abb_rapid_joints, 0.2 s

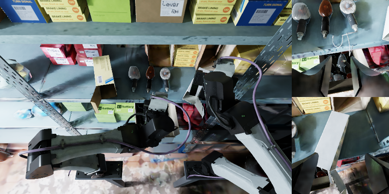R joints 31 52 66 -44 40 21, 264 -206 135, 90 -21 -39, -22 -97 0, 86. L joints -75 68 48 -7 -63 -22, 218 -5 62, 97 -16 -20, -17 -98 -3, 36. Camera -119 41 679, 52 -1 -85, 0 -100 1
T_ROB_R: MoveAbsJ [31.4,52.3,65.8,-44.1,40.4,20.7], vmax, fine, tool0;
T_ROB_R: g_MoveTo 86.3;
T_ROB_L: MoveAbsJ [-75.1,68.3,48.1,-6.8,-62.9,-22.4], vmax, fine, tool0;
T_ROB_L: g_MoveTo 35.6;

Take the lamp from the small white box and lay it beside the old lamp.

T_ROB_R: g_MoveTo 86.9;
T_ROB_L: MoveAbsJ [-75.6,65.7,49.6,-4.5,-64.4,-22.8], vmax, fine, tool0;
T_ROB_L: g_MoveTo 36.6;
